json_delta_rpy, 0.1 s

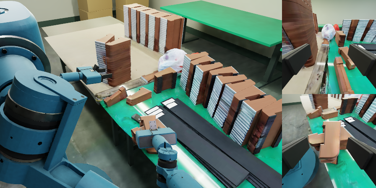R 405 -204 144, 37 77 -52, 90 -43 0, 72. L 445 285 186, 98 3 -21, 3 -100 1, 72. Camera 5 -720 801, 46 67 -58, 83 -56 0

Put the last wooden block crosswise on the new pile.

{"right": {"position": {"x": -3.6, "y": -7.0, "z": 11.9}}}
